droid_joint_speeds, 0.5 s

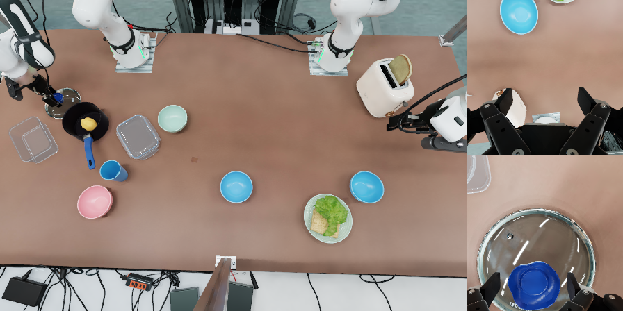R joints 80 -11 -134 -153 -21 160 26, 268 -833 45, -1 0 -100, -87 -50 1, 82. L joints 6 9 -4 -88 -3 88 5, 565 525 399, -17 -6 -98, -5 -100 7, 89. Camera 868 35 1036, -32 -1 -95, -2 100 0

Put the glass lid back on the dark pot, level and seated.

[-0.01, 0.01, 0.00, 0.00, 0.01, -0.02, -0.01, 0.53, 0.00, 0.00, 0.00, 0.00, 0.00, 0.00, 0.00, 0.00]
